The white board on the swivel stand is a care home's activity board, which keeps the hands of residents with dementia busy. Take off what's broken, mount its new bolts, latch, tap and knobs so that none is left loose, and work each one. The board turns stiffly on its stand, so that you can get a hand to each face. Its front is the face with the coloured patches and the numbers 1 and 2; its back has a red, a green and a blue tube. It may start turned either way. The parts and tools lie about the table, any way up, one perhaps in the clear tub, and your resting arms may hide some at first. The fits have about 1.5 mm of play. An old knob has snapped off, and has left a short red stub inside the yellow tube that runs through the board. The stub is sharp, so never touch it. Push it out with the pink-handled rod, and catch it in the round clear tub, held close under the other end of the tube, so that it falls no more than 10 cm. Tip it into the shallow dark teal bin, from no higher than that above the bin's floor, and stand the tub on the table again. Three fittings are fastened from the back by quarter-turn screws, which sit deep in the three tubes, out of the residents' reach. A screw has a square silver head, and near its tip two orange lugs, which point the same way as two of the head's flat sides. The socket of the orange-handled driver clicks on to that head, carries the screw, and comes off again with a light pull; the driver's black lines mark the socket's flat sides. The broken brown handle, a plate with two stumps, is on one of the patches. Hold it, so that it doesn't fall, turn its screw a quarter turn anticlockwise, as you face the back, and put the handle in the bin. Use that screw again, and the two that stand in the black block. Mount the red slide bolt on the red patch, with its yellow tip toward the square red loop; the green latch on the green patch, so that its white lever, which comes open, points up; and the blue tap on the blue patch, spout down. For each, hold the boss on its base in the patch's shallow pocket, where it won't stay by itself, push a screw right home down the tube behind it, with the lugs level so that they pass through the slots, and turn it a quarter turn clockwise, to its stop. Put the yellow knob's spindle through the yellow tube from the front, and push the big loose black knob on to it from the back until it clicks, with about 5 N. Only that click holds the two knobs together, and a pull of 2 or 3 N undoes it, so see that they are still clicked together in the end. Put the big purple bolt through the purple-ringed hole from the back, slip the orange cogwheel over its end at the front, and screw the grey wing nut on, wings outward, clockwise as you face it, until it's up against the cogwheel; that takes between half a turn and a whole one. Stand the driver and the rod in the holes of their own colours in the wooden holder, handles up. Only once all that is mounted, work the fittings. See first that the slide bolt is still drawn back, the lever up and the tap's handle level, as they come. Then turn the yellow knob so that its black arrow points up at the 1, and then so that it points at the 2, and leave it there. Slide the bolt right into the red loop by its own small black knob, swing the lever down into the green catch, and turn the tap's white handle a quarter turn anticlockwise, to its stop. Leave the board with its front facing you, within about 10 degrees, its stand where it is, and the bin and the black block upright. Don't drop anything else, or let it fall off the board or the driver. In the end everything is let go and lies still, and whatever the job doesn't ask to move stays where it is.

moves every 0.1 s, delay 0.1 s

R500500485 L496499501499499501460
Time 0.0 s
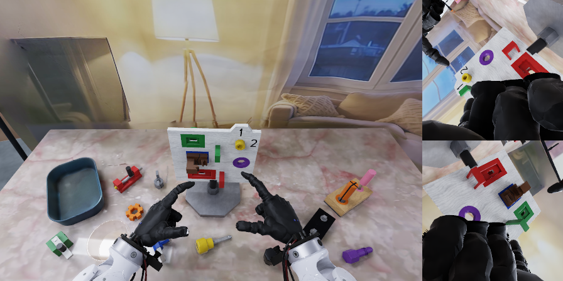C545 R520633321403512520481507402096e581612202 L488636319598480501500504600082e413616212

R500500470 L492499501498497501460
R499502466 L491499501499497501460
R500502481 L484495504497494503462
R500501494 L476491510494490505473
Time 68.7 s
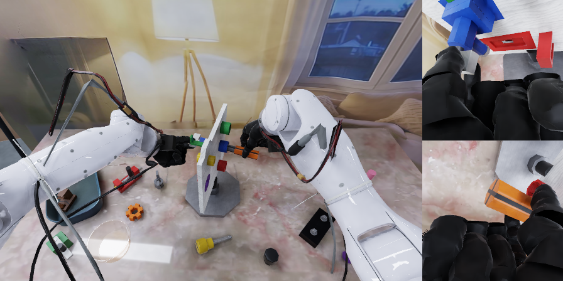C545 R525632368438570465471438427021e569595282 L485632380573496568502600503008e407581285

R499498502481501506490 L500500499503500499495
R499498502481501506490 L500500499503500499495
R499498501481501506490 L500501499503500499495
R499498501485501506490
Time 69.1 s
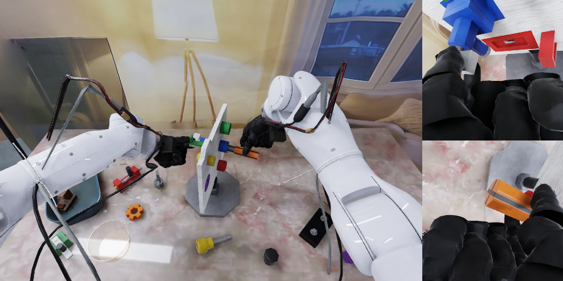C545 R525632368434556450476421443021e562585289 L485632380573493568503600506008e407581284

R499497501488501504490 L500501499502501499495
R499498501493501503490
R499498501
R499498501
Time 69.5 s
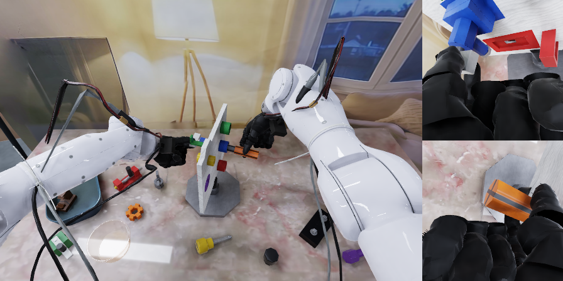C545 R525632368432548445478415452021e556575295 L485632380573492568504600508008e406581284

R499498501
hold
hold
hold
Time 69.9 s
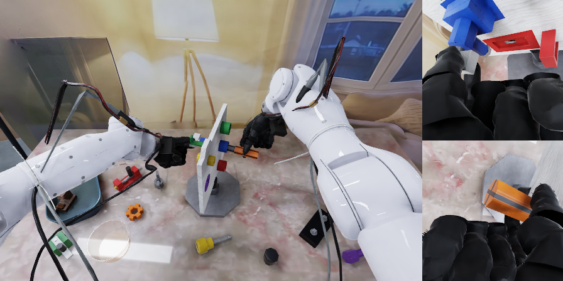C545 R525632368432548445478415452020e556575295 L485632380573491568504600508008e406581284

hold
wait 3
R501500500501500500490 L500500500500500500523
R502500499 L500500500500500500523
R507500498502500499490 L500500500500500500516
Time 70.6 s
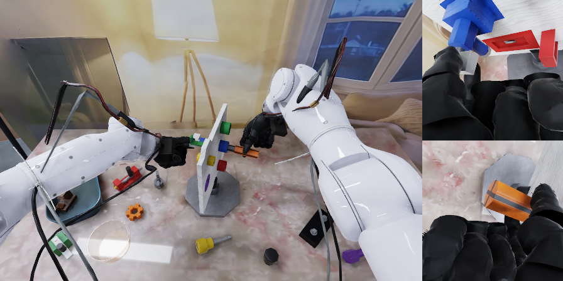C545 R525632369431548446478415452020e558577294 L485632380573491567504600508023e406581284

R511500496503500499490
R521501494503499498490 L498500501
R529503493503499496490 L495500502
R535504494503498493490 L487500504
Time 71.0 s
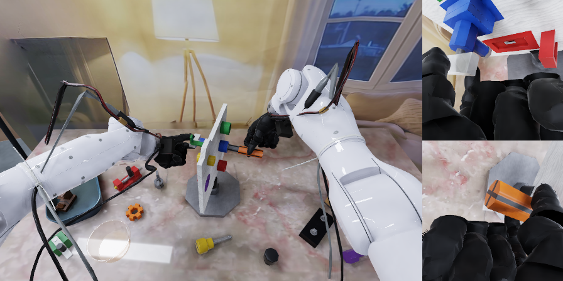C545 R531631367432552448478418447021e564582291 L485632380574491567505600508026e406581284

R539506495503496491490 L480500506
R526505497501497493490 L484500506
R526506498502497490490e515496497 L479502504501499503500
R533506499504495486490e518496496 L470504502502500505500
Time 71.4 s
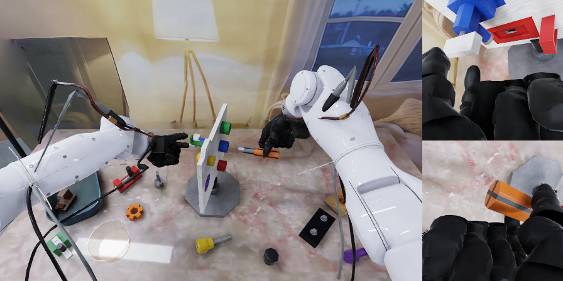C545 R541632366440560447473422443021e570583289 L478633381574492567504600508026e404580283

R532505500503496488490 L473503503501500504500
R525505499503496489490 L475505499501501506500
R526506499504495488490 L471509496502502509500
R528507498503495488490 L467510496502501509500
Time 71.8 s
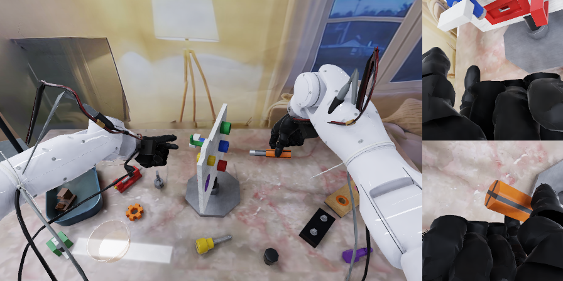C545 R552633367453572448465431436021e575583287 L467636380575497566494599511026e400578281

R526508496503494487490 L469511494502502510500
R525509496504494486490 L470512492503503512500
R523509495503494488490 L472512492503502512500
R523509494503494488490e517500491 L473513492503502512500
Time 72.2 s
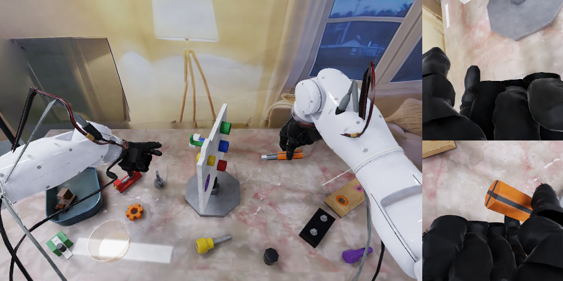C545 R561635366471582450460442429021e580584284 L453642377577508563477596515026e394576277

R525509494504493486490e520500489 L471514492504503514500
R521508494503494487490 L476511494503502511500
R520508493504494487490 L476511494503502512500e493502492
R522508491505492485490 L473514493505503515500e493502491
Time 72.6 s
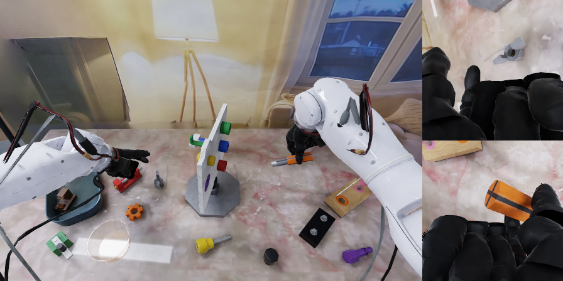C545 R568637365487588453458453423021e585584281 L444646375577518561463590521026e392575274

R518508492503494489490 L480511494503502510500
R516507491502494489490 L481512494503502511500
R520506490504492485490 L475513494504503515500
R521507486505491482490 L471515493505504517500
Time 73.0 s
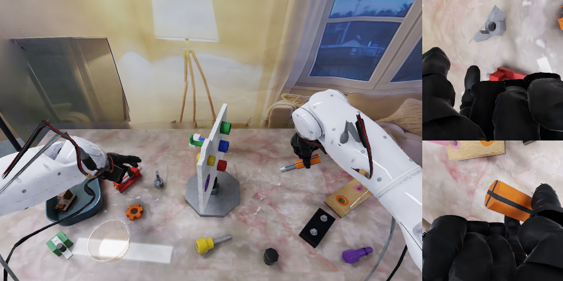C545 R575638362510591460459467415021e592586275 L433652372575531559445578529026e389575272

R519507484505491483490 L472514493505504517500
R516506482504490483490 L475512494506504517500
R515505481504490482490 L476511494506505517500
R512505479504491482490 L479511494505505517500
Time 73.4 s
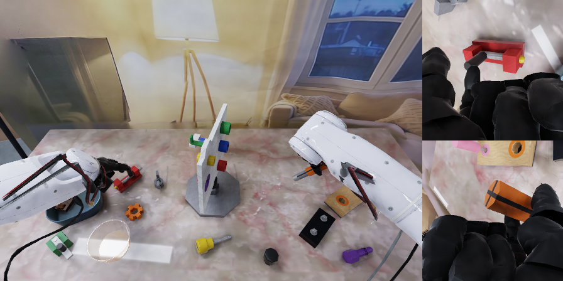C545 R581639356536589470465483408021e598586269 L423657370569543557430560539026e387575270

R510505477503491482490 L480511495506504517500
R508505475502491482490 L483509496506505517500
R506505474502492482490 L485509495506505517500
R503505471503492482490 L488507497506505517500e501508497
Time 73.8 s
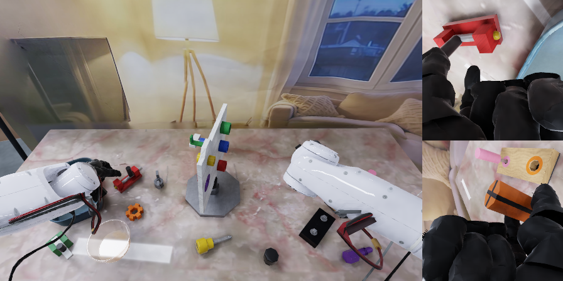C545 R583639348557580479472494404021e602586264 L416659369562553558422540548026e387575269

R500506468502492482490 L492508497506505517500e502510498
R496510466501493482490 L498507498506505515500
R493511468500495484490 L501506499505505513500
R493511474500496488490 L501505499504503509500
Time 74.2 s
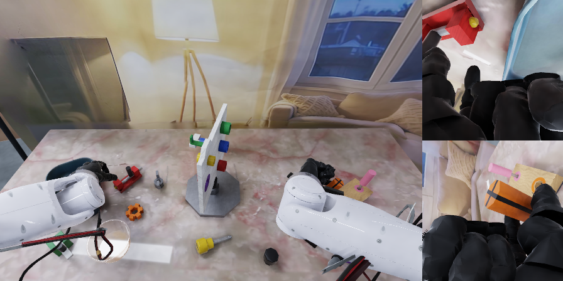C545 R582641337575564488481504402021e603588260 L414662368554561558419517557026e388578269

R493509481500497491490 L501504500503502507500
R495507483500498492490 L502503501503502507500
R495506486500498493490 L502502501502502506500
R496506488499498494490e496512491 L501502500502502504500
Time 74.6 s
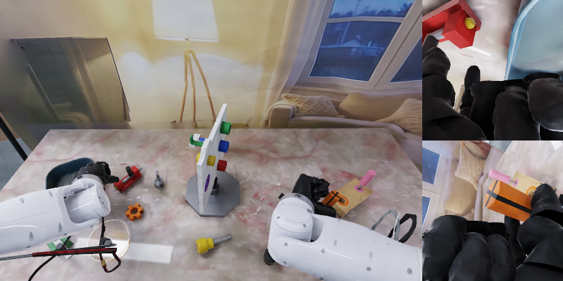C545 R579643330582557491485506401021e602591259 L415663368550563559420508560026e390580270

R497505490499499495490e496513490 L500501501502501503500
R499505491
R499503493500499497490 L501501501501501503500
R499501494501499496490 L500501501501501504500
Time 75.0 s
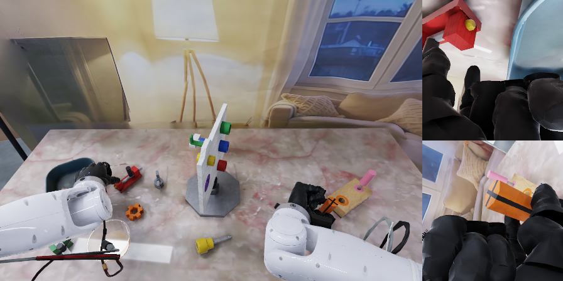C545 R578644328584553492486506401021e600595256 L415663369549564560421504561026e391581270

R498503492500499495490 L501502500501501503500
R499503493500499496490e496511490
R501502496e498509490
R502502497
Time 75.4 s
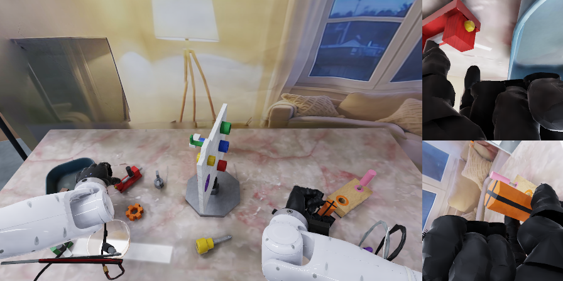C545 R577645325586550493487507401021e599597255 L416664368548565560421501562026e391581270

hold
hold
hold
R501501500
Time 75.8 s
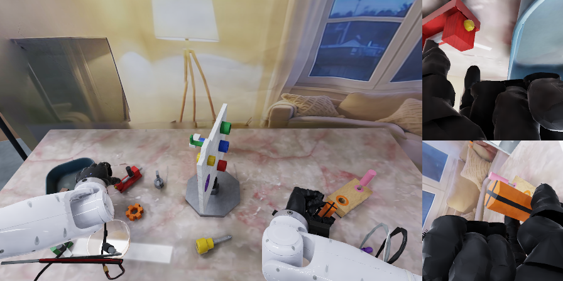C545 R577645325586550493488507401021e599597254 L416664369548564560421501562026e391581270

R502503500
R502506499498500500490
R502508499e497507492
R502506499e497509490
